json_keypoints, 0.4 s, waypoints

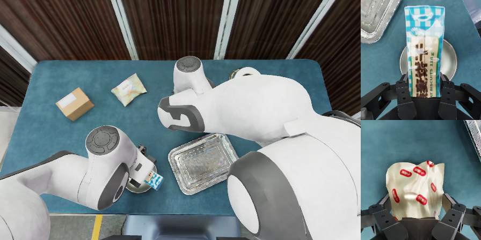R 558 -29 20, -3 2 -100, -99 14 3, 79. L 324 144 83, 0 0 -100, -84 54 0, 43. Camera 195 -28 834, 38 2 -92, 2 -100 -2
{"right": {"points": [561.2, -31.2, 140.0, 606.5, -36.2, 18.5, 508.6, -22.5, 21.7]}, "left": {"points": [324.3, 144.2, 203.3, 297.0, 161.0, 83.3, 350.6, 127.0, 83.2]}}

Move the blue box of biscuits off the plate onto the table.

{"right": {"points": [565.2, -28.9, 140.0, 617.7, -36.0, 20.3, 513.6, -22.1, 19.8]}, "left": {"points": [324.8, 144.8, 203.8, 297.6, 161.6, 83.9, 351.0, 127.5, 83.8]}}
